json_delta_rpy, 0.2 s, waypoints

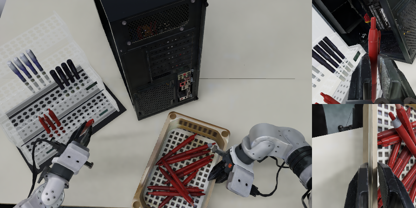R 213 -76 76, -33 56 -76, 29 83 49, 9. L 300 231 181, 95 -31 -9, -31 -80 -51, 9. Camera 20 3 868, 45 8 -89, 5 -100 -7

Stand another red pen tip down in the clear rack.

{"right": {"position": {"x": 0.5, "y": 0.1, "z": -0.8}, "rotation": {"roll": 0.1, "pitch": 0.0, "yaw": 0.0}, "grip": 0.00}, "left": {"position": {"x": -23.7, "y": 79.0, "z": 0.0}, "rotation": {"roll": -21.3, "pitch": -0.9, "yaw": 25.8}, "grip": 0.00}}
